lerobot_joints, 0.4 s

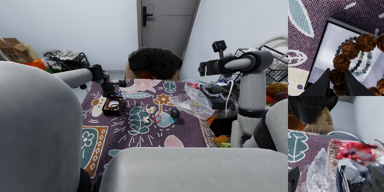R joints -7 24 19 -142 46 89 19, 551 -282 265, 82 -7 -57, 2 -99 16, 89. L joints -48 59 -54 -103 1 44 -64, 503 260 79, 2 -11 -99, -96 -28 1, 17. Torso joints 558. Base. Camera 65 58 551, 70 1 -72, 1 -100 0
{"right_j1.pos": -7.5, "right_j2.pos": 24.4, "right_j3.pos": 19.4, "right_j4.pos": -141.5, "right_j5.pos": 46.1, "right_j6.pos": 89.1, "right_j7.pos": 19.3, "right_grip.pos": 99, "left_j1.pos": -47.9, "left_j2.pos": 59.0, "left_j3.pos": -53.6, "left_j4.pos": -103.4, "left_j5.pos": 0.8, "left_j6.pos": 43.7, "left_j7.pos": -64.2, "left_grip.pos": 19, "t1.pos": 558.2, "forward.pos": 0.0, "left.pos": 0.0, "turn_left.pos": 0.0}

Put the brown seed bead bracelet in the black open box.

{"right_j1.pos": -7.5, "right_j2.pos": 24.4, "right_j3.pos": 19.4, "right_j4.pos": -141.5, "right_j5.pos": 46.1, "right_j6.pos": 89.1, "right_j7.pos": 19.3, "right_grip.pos": 99, "left_j1.pos": -47.1, "left_j2.pos": 58.6, "left_j3.pos": -53.6, "left_j4.pos": -102.9, "left_j5.pos": 0.5, "left_j6.pos": 43.3, "left_j7.pos": -63.4, "left_grip.pos": 36, "t1.pos": 558.2, "forward.pos": 0.0, "left.pos": 0.0, "turn_left.pos": 0.0}
